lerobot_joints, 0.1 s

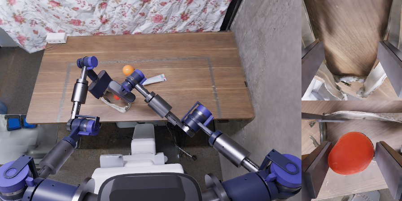R joints 162 -111 -113 -33 15 78 80, 558 189 126, 32 30 -90, -47 -78 -42, 42. L joints 29 94 -105 -43 -12 111 -75, 598 251 41, -22 -36 -91, 85 -53 0, 54. Camera -32 -17 1239, 44 1 -90, -3 -100 -2
{"right_j1.pos": 162.2, "right_j2.pos": -111.5, "right_j3.pos": -113.0, "right_j4.pos": -33.0, "right_j5.pos": 15.4, "right_j6.pos": 77.8, "right_j7.pos": 80.2, "right_grip.pos": 47, "left_j1.pos": 28.5, "left_j2.pos": 94.4, "left_j3.pos": -104.7, "left_j4.pos": -42.8, "left_j5.pos": -11.7, "left_j6.pos": 110.6, "left_j7.pos": -74.6, "left_grip.pos": 60}

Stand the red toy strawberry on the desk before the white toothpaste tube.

{"right_j1.pos": 162.2, "right_j2.pos": -111.2, "right_j3.pos": -112.9, "right_j4.pos": -32.9, "right_j5.pos": 15.6, "right_j6.pos": 77.9, "right_j7.pos": 80.2, "right_grip.pos": 38, "left_j1.pos": 28.5, "left_j2.pos": 94.4, "left_j3.pos": -104.7, "left_j4.pos": -42.8, "left_j5.pos": -11.7, "left_j6.pos": 110.6, "left_j7.pos": -74.6, "left_grip.pos": 60}
